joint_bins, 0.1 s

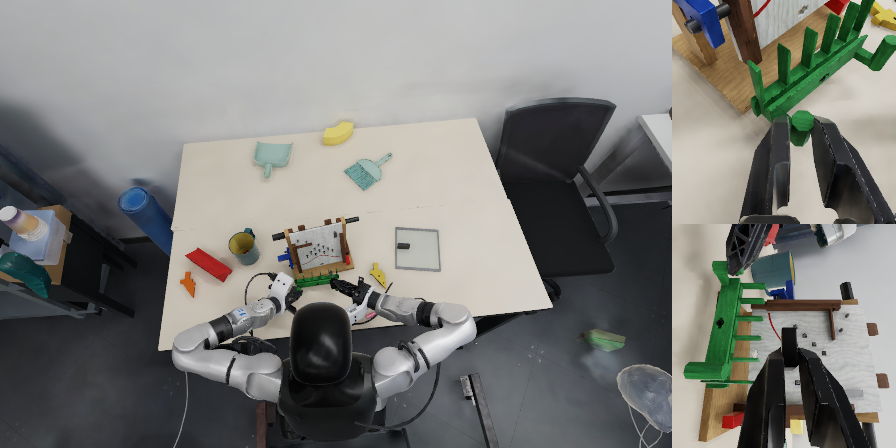R joints -79 -79 103 -30 -8 -2 -28, 260 -25 125, 50 85 -18, 26 6 96, 9. L joints -60 88 -75 -35 -89 9 13, 269 92 65, 57 -54 -62, -59 -79 14, 14. Camera -85 -32 1110, 48 0 -88, -3 -100 -2

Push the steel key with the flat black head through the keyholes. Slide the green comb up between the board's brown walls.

128 128 128 128 128 128 128 0 126 124 128 127 123 130 137 0
